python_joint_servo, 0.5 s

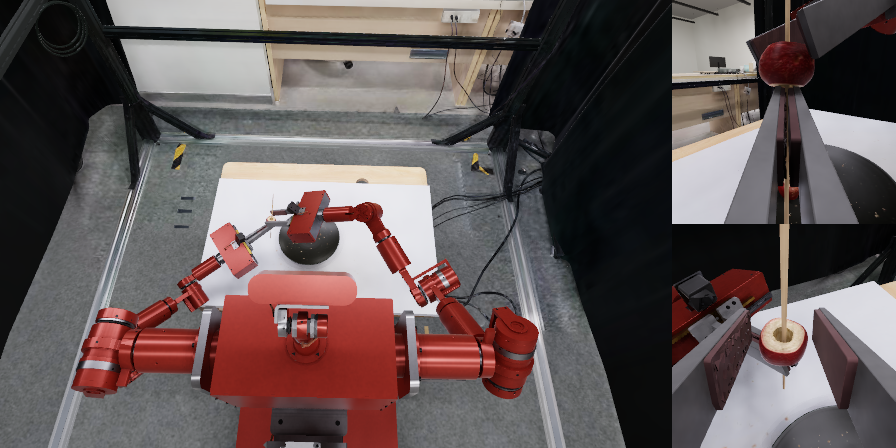R joints 145 -103 -119 -49 68 60 -48, 455 146 185, 17 89 -43, 96 -24 -13, 36. L joints -85 -66 132 -87 11 -35 -25, 448 159 147, 57 -80 17, -82 -58 1, 1. Camera -157 -42 1257, 49 -1 -87, 2 -100 2
right.servo_j([2.526, -1.799, -2.083, -0.862, 1.180, 1.054, -0.834])
right.gripper.move(0.036)
left.servo_j([-1.486, -1.153, 2.310, -1.524, 0.187, -0.606, -0.428])
left.gripper.move(0.001)

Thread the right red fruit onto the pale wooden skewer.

right.servo_j([2.497, -1.760, -2.081, -0.927, 1.182, 1.077, -0.821])
right.gripper.move(0.041)
left.gripper.move(0.000)
